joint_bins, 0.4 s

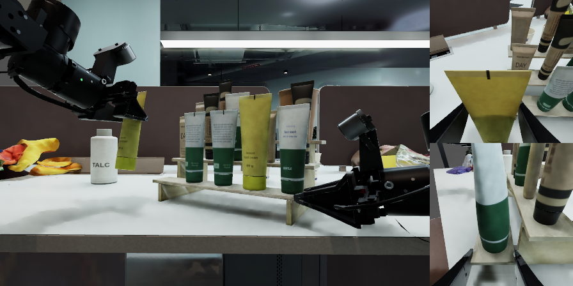R joints 8 120 18 89 -49 -10, 317 -134 39, 54 83 -17, 84 -55 -1, 49. L joints -13 87 46 20 16 7, 433 162 162, 81 -47 -36, -50 -87 1, 52. Camera -38 -5 116, 100 2 0, 2 -100 0

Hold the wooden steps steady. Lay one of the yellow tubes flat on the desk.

128 128 128 128 128 128 121 155 132 154 71 130 141 132
